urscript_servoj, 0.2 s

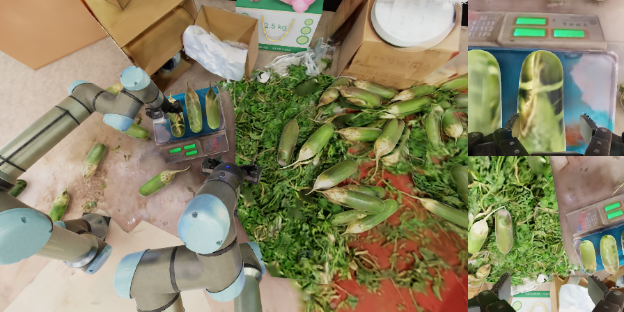R joints -72 -53 -112 -78 80 18, 368 -366 429, 48 -1 -88, 2 100 0, 87. L joints -108 -113 -88 -69 90 -40, 560 -24 155, -1 1 -100, -38 92 1, 72. Camera 278 -426 1029, 17 11 -98, 16 -98 -8
servoj([-1.2567, -0.9203, -1.9519, -1.3663, 1.4020, 0.3119]) # right
rq_move(1) # right
servoj([-1.8854, -1.9805, -1.5393, -1.1996, 1.5701, -0.6974]) # left
rq_move(45) # left

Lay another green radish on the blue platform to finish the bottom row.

servoj([-1.8176, -1.8547, -1.6690, -1.1875, 1.5640, -0.5942]) # left
rq_move(1) # left
